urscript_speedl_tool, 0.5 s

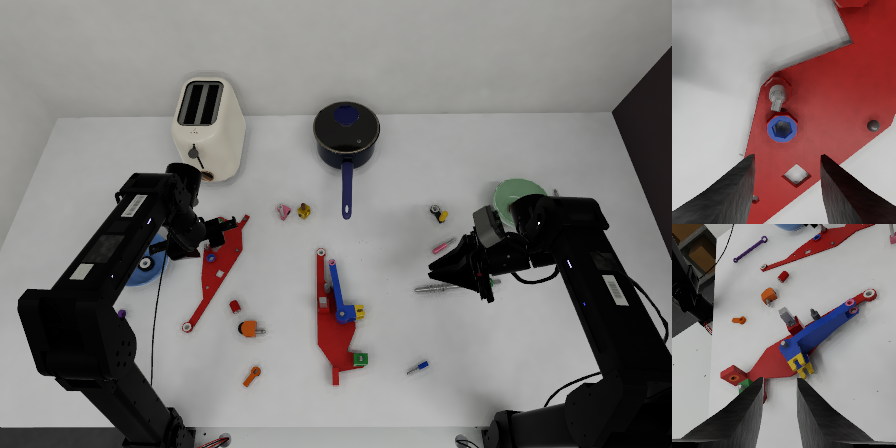R 164 620 215, -89 45 -6, 20 51 84, 19. L -286 754 307, 1 100 -1, 94 -1 34, 33. Camera 805, -1 90 44, 100 1 0

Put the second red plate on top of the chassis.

speedl(in_tool([0.000, 0.000, 0.001, 0.00, 0.00, 0.00]), a=5) # right
rq_move(202) # right
speedl(in_tool([0.000, 0.000, 0.003, 0.00, 0.00, 0.00]), a=5) # left
rq_move(157) # left
